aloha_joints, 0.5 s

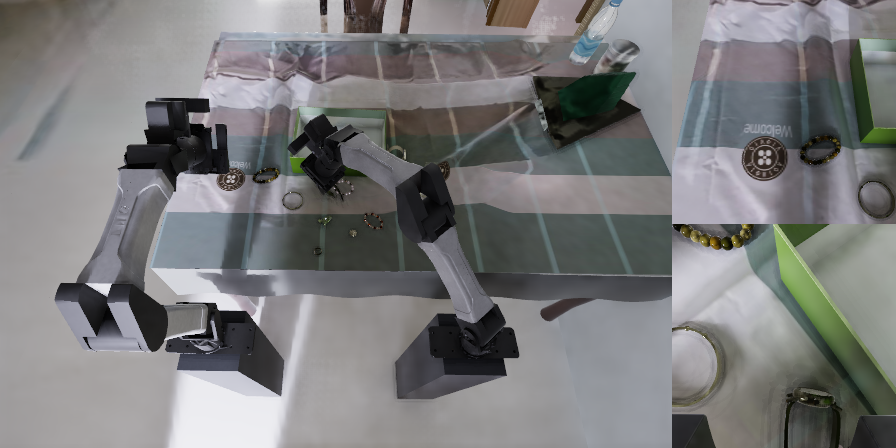R joints 39 143 126 -50 -5 -11, 413 46 30, 25 33 -91, 78 -62 -1, 25. L joints 0 72 71 -41 1 0, 336 302 234, 75 -2 -67, -2 -100 1, 74. Camera -181 8 886, 49 1 -87, 2 -100 0
[0.002, 1.258, 1.242, -0.715, 0.016, 0.005, 1.00, 0.687, 2.493, 2.208, -0.867, -0.094, -0.188, 0.33]

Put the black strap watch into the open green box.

[0.002, 1.258, 1.242, -0.715, 0.016, 0.005, 1.00, 0.690, 2.548, 2.266, -0.837, -0.095, -0.206, 0.34]
